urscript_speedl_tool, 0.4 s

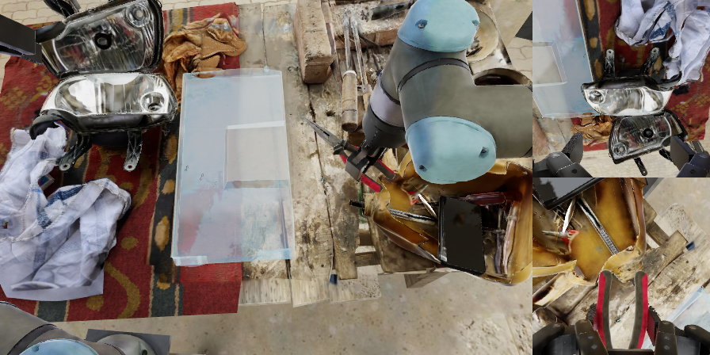R 146 608 312, -8 100 -4, -70 -8 -71, 52. L -349 339 344, 1 89 46, -100 -2 5, 88. Camera 754, -5 90 43, 100 6 0

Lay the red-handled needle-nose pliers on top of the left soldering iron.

speedl(in_tool([-0.098, -0.259, -0.001, -0.17, -0.02, -1.19]), a=5) # right
rq_move(221) # right
speedl(in_tool([0.000, 0.000, 0.000, 0.00, 0.00, 0.00]), a=5) # left
rq_move(0) # left
